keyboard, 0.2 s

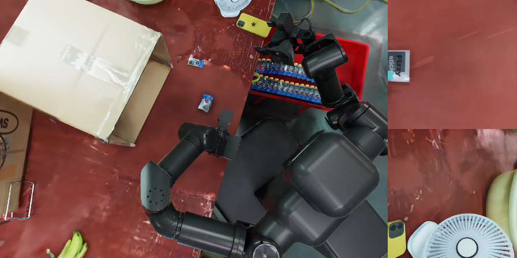R 256 1051 479, -70 59 41, 50 -2 87, 105. L 87 1164 44, 0 100 0, 95 0 -32, 45. Camera 1181, 0 100 10, 100 0 0

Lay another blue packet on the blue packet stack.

L> a1 f2 x23
